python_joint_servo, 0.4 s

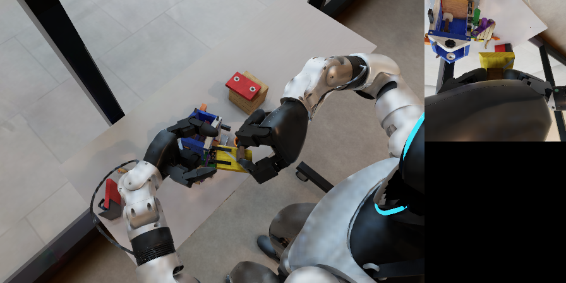R joints -59 -57 39 -27 -57 -39 -16, 221 20 257, 51 47 -72, -64 76 5, 22, tips -20 73 128, -21 102 123, -51 43 53. L joints -55 51 -47 17 -67 16 -50, 265 53 266, -74 -62 24, 63 -77 -6, 62, tips 22 41 129, 20 108 127, 47 33 51. Camera 134 191 719, 28 -30 -91, -73 -68 0
right.servo_j([-1.026, -1.003, 0.688, -0.474, -0.996, -0.680, -0.279])
right.gripper.move(0.022)
right.move_thumb(-0.020, 0.073, 0.128)
right.move_index(-0.021, 0.102, 0.123)
right.move_middle(-0.051, 0.043, 0.053)
left.servo_j([-0.962, 0.893, -0.816, 0.297, -1.161, 0.284, -0.865])
left.gripper.move(0.062)
left.move_thumb(0.022, 0.041, 0.129)
left.move_index(0.020, 0.108, 0.127)
left.move_middle(0.047, 0.033, 0.051)

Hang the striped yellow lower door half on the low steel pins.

right.gripper.move(0.002)
left.servo_j([-0.925, 0.904, -0.812, 0.243, -1.174, 0.297, -0.827])
left.gripper.move(0.060)
left.move_thumb(0.022, 0.042, 0.129)
